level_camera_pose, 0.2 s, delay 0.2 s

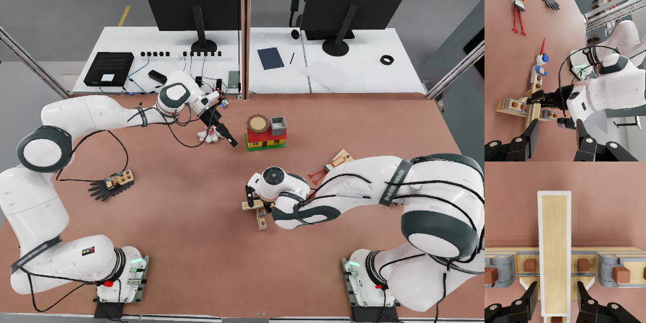R 101 997 270, -1 100 0, -15 0 99, 49. L -40 745 451, 65 46 -60, 11 -85 -52, 46. Camera 1046, -1 90 44, 100 1 0
R525749317499600500485500599049 L490686363565546440511415448046

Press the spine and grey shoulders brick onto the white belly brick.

R525749317499600500485500599000 L490686363565546440511415448047
